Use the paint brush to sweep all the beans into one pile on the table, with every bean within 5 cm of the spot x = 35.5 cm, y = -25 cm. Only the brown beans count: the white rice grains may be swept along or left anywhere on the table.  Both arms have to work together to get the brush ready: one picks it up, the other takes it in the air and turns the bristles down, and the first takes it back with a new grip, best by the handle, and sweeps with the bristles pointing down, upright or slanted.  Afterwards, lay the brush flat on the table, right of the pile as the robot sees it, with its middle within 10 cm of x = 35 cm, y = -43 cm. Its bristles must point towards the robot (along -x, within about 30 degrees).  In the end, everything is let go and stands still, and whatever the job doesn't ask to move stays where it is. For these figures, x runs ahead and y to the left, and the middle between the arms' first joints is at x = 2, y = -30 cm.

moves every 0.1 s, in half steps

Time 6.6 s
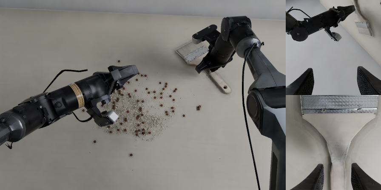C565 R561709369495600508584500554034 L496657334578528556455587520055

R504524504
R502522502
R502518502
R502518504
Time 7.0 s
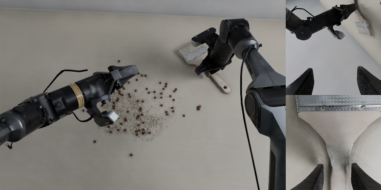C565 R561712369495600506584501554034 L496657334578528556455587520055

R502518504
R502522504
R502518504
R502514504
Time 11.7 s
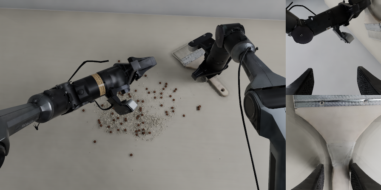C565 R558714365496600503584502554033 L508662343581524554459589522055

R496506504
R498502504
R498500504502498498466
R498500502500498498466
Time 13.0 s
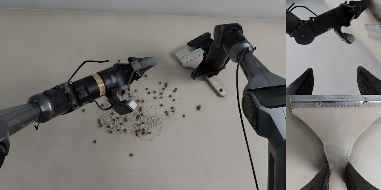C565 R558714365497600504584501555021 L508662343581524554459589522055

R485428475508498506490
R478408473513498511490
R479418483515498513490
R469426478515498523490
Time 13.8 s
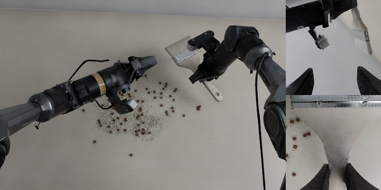C565 R549696353478597512581511558020 L508662344581523554460589523055

R480444473520502527490 L529522524502500496500
R483452483517502521490 L525522521
R489458489515504517490 L523516519504500496500
R493462490515504515490 L523510517504502496500
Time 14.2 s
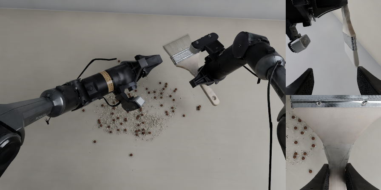C565 R545690348468593517580517558020 L512666347581523554460589523055

R495466490515506513490 L521508515506502496500
R498468494513506511490 L519508511504502496500
R498470496513504511490 L517508509504500496500
R500470498513504511490 L517506509
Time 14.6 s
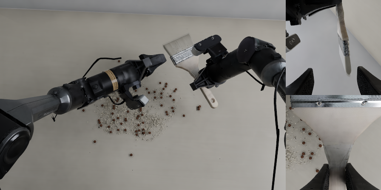C565 R544688346464591520580518558020 L514668349581522554460589524055

R500470496513504509490 L515506509
R500472498511506509490 L515506509504500496500
R500476502510504507490 L510502505
R502480506508504506490 L506500504
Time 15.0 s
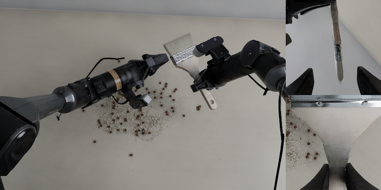C565 R544686344461589523579520558020 L516669350581522554460589524055

R504482508508504504490 L504498502
R506482508506504502490 L504496502
R506482508506504502490 L502498500
R504482508506504504490 L502498500
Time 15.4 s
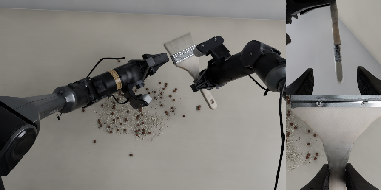C565 R544685344461589524579520557020 L517669350581521554461589525055

R504486508506504502490
R502492506
hold
hold
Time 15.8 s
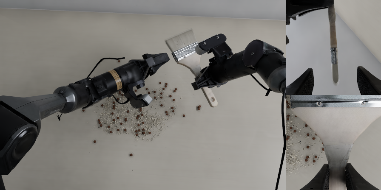C565 R544684345461588527580519557020 L517669350582519554462589525055

hold
hold
L517504513500500500481
L535508524500500498481
L546508533500500498491
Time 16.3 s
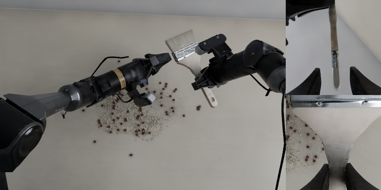C565 R544684345461588527580519557020 L520669352582518554463589526037

L544510534
L536510530
L525510523
L519508519
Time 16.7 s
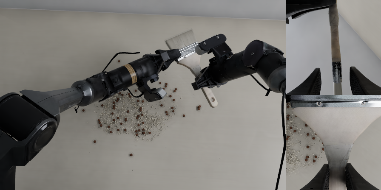C565 R544684345461588527580519557020 L527671356583518554463589527037

L515506517
L515506517
L513504515
L513504515
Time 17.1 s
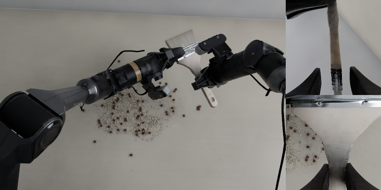C565 R544684345461588527580519557020 L529671358583518554463589527037

L511504515498498500500
L511504513
L507504510
L502502506
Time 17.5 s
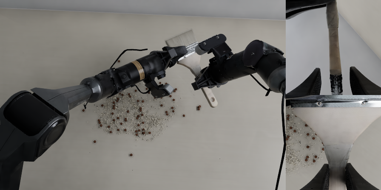C565 R544684345461588527580519557020 L531672360583517553464589528037

L498502506498498500463
L498502506498496500463
L498500506498498500479
L498500504498498502489
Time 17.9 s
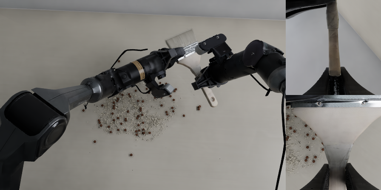C565 R544684346461588527580518557020 L531672360582517554464589527011

L498500504498498502489
L500502502500500502489
hold
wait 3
R500500498498498500524
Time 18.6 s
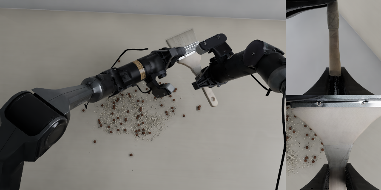C565 R544684346461588527580518557022 L532672360582518554464589526011

R500500498498498500524
R500500498498498500519
L500494498
L502492498
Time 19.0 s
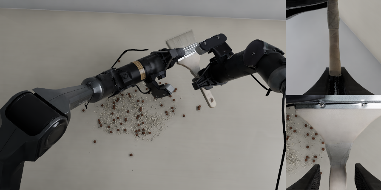C565 R544684345461588527580519557043 L531673360582519554462589526011

L502492498
L502492498
R512476491502500502500 L502492498
R525452481 L500492498
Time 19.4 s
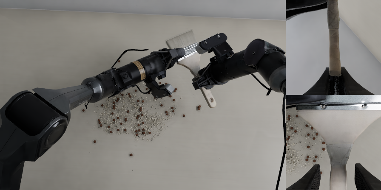C565 R545682345460588527580519557043 L531673360582519554462589526011

R523452483 L500494498
R528450470508502508500 L483494491
R534448462515504513500 L467496482500498498490
R538444456519504515500 L457496476
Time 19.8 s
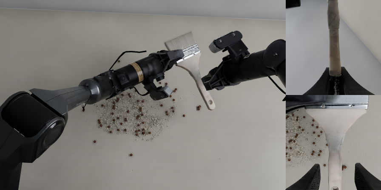C565 R549672340456584532580520557043 L530673357583518553463589527011

R546462465518514507500 L438496471500494500490
R553482475514522497500 L426494466500494500490
R557498483512526491500 L422492466502494498490
R568508498509532483500 L424492466502494498490
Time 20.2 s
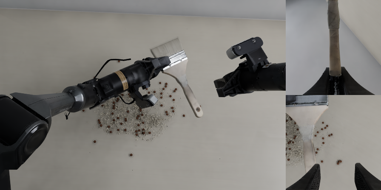C565 R556668336459581542585517551043 L519671351582518554463589526011

R577514508509538477500 L426492466502494498490
R581516517510542473500 L449494479479490483490
R581514521512544471500 L471496492456488468490
R574506530516542473500 L488498501429484450490
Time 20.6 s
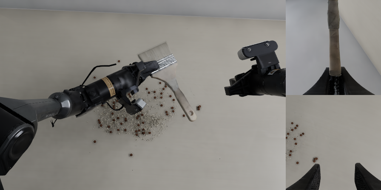C565 R569670338481583552595503531043 L512670347581517556472595513011

R566498536521540475500 L490500503412480439490
R551480547531532478500 L490502503404480433490
R537466554537528482500 L492502502400480432490
R507452558546516491500 L492502502400480430490
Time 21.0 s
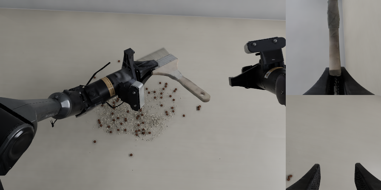C565 R577668345502576565599488511043 L512669348581517556508592462011

R485442559550508497500 L492502502400480430490
R457444551546496507500 L492504502404480433490
R434444542543486514500 L492506500406482437490
R439460526531484512500 L492506500429486452490
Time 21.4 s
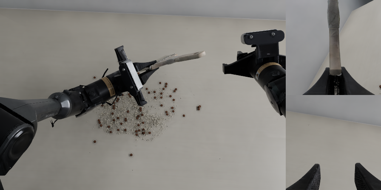C565 R572660353500559581599489508043 L512669349581517557541553426011

R431462518527480514500 L492506500442488461490
R425462512527478516500 L492506500450490467490
R430466508523478515500 L492506500458492472490
R426462502523476517500 L494506500473494484490
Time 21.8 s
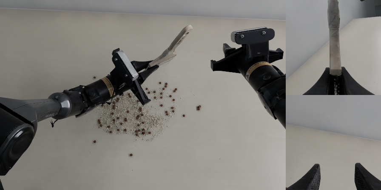C565 R561655356488548587598495517043 L511669349581517557552524418011

R420460499523476521500 L494506500488496493490
R428464496521476519500 L494506500494498498490
R421466488517472519500 L494506500
R417470481515470519500 L494508500
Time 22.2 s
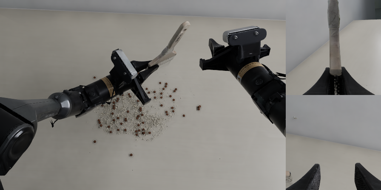C565 R550650356473537589596504528043 L511669349581517557553521418011

R423476478511472517500 L494506500
R420484471507470518500 L494506500
R422488466503468518500 L494504500
R426492462501468516500 L496502502
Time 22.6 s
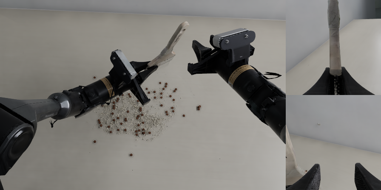C565 R539647352458531585591512541043 L511670349580518557554520418011

R444496471501476510500
R454500471498480508500
R460502472498482506500
R462504472496482506500
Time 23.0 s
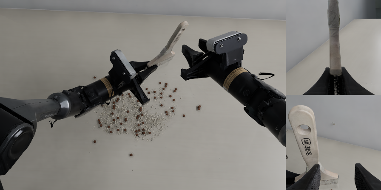C565 R532647349449530581586516548043 L510670349580518557554520418011

R464502474498484506500
R469502476498486506500
R473502478498486504500
R475500477498486504500
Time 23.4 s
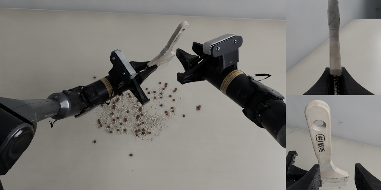C565 R529647347444530577583519552043 L510670349580518557554520418011

R475502477498486504500
R475500479498488504500
R479500483498490504500
R485502485500492502500
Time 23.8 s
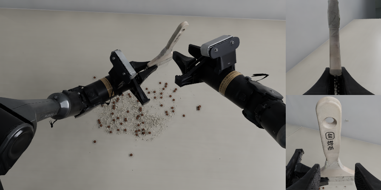C565 R527647345441530575581521555043 L511670349580518557554520418011

R489500489500494502500
R489500489500494500500
R491500488
R491500490
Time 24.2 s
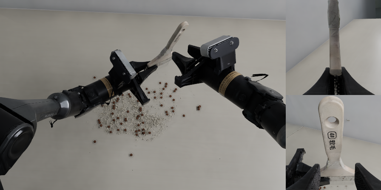C565 R526647345440530574580522556043 L510670349580518557554520418011

R492500492
R494500494
R498502496
hold
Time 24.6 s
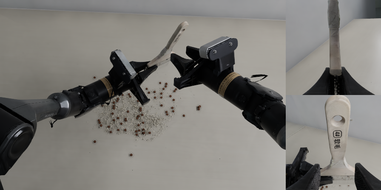C565 R525647344439530573579522557043 L510670349580518557554520418011

hold
hold
hold
R489504517502500500489
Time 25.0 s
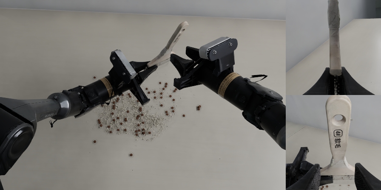C565 R525647344439530573579522557041 L510670349580518557554520418011

R478508531502500500489
R468510544502500500493
R469512546
R474512540
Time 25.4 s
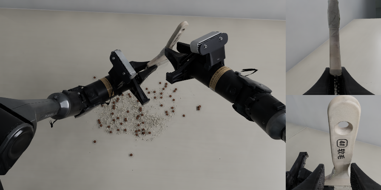C565 R521648348438528573578521559032 L510670349580518557554520418011

R484510531
R488510529 L504498496
R490510527 L508498494
R490512527500504498500 L510498491
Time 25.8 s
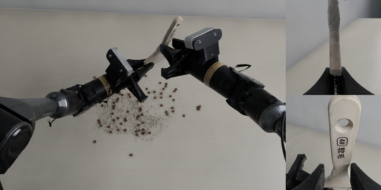C565 R518649351437528573578521559032 L508671351578519559557517420011

R490512527 L511498489504504502490
R490514527 L513498487506506502490
R490514527 L515498485506508502490
R491514523 L515496483506508502490
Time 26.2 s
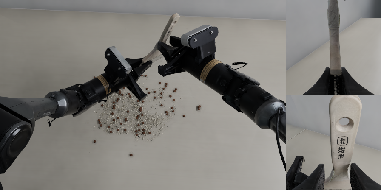C565 R517649353438527573578520559032 L507671353577519561559516421011

R495514518 L517496483506508504490
R497512516 L519496481506510504490
R497514516 L519496481506510504490
R497512514 L519496481506510502490
R497512514 L519496481508510504490
R497512514 L519494481508510504490
R497512514 L519494481508510504490
R497512514 L519494481508510504490
R497512514 L519494481508510504490
R497512514 L519496481508510504490
R497512514 L519494481508510504490
R497512514 L519494481508510504490
R497512514 L519494481508510504490
R499512514498502498468 L519494481508510504490
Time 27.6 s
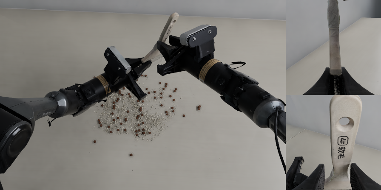C565 R517649354439528574579520558025 L506671353576519562560515421011

R497512514498502498468 L517496483508508502490
R488510509500500500482 L517496483506508502490
R497508512 L517496483506508502490
R501508514 L515496483506508502490
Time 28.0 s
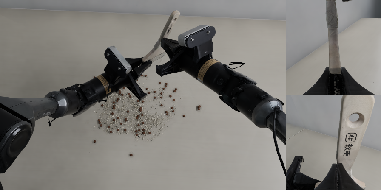C565 R516649354438528574579519559000 L507671353576519562560515421012

R501508512 L517496483506508504490
R501508512 L517496483506508504490
R501508512 L517496483506508504490
R501508512 L517496483506508504490
R501508512 L517496483506508504490
R501508512 L517496483506508504490
R501508512 L517496483506508502490
R501508512 L517496483506508502490
R501508512 L517496483508510504490
R501506512 L517496483506508502490
R501508512 L517496483506508502490
R501508512 L517496483506510504490
R501508510 L517496483506508502490
R501508512 L517496483506508502490
R512502499 L517496483508508504490
R521498487 L517496483508508504490
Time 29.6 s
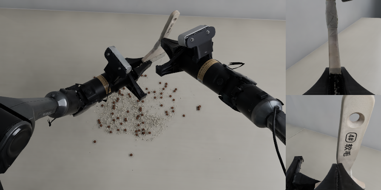C565 R516650354438528574579519559000 L507671353577519561559516421012

R527496476496502500540 L517496483508508504490
R527494474498502500540 L513496485506508502490
R525490481500502502537 L506496492
R524486491500502502518
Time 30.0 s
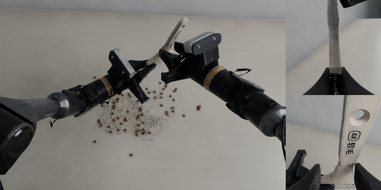C565 R519650349438530573579520559044 L510670350579517558555520419011

R520484493502502502506 L496502500
R522484495 L494502504
R522484493 L492504506496496498490
R524484493 L490506509494496498490
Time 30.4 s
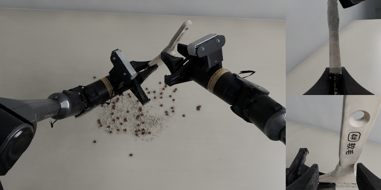C565 R520650347438530572578521559047 L511669349581517557553522418011

R524484493 L489506511494494498490
R522484497 L487508513494494498490
R514490495 L481506519492490496490
R508496496 L477504521490488497490
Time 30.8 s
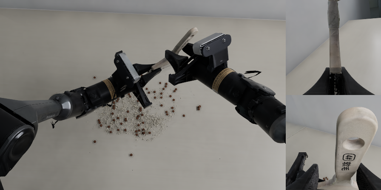C565 R523647347439529574579520558047 L513669347583517554550524417011

R506498496 L479504521492488496490
R506498496 L483506517492490498490
R506498496 L489504511496494498490
R504498498 L494504504
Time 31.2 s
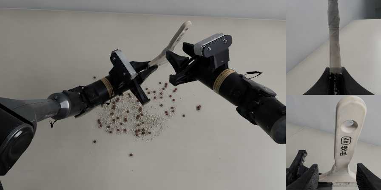C565 R523647346439528574579520558047 L511670349580517557554521418011

hold
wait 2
R491504513498500502500
R483508525
R476512535498498504500
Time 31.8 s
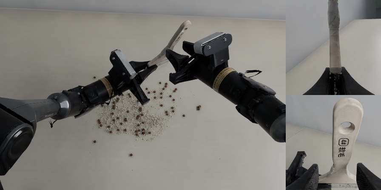C565 R523647347439528574579520558047 L510670349580517557554520418011

R476514537496500506500
R476512531
R479508521
R481506519
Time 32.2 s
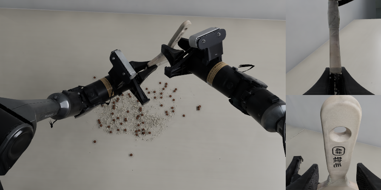C565 R520649352438528574579523557047 L510670349580517557554520418011

R483506519498498502500
R483508519
R483508519
R481510519
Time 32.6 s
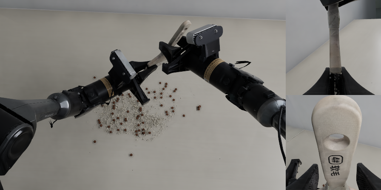C565 R519650354438528573578524557047 L510670349580517557554520418011

R483508515
R487506511
R490504507
R490504505
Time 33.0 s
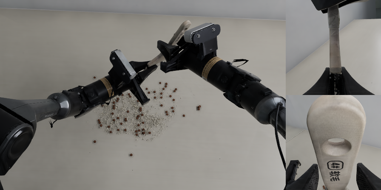C565 R518650356438528573578524557047 L510670349580517557554520418011

R490504505
R490504505
R494504504
R498502504
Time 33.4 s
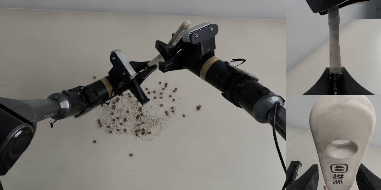C565 R517651356437528573578525558047 L510670349580517557554520418011

hold
hold
hold
hold
hold
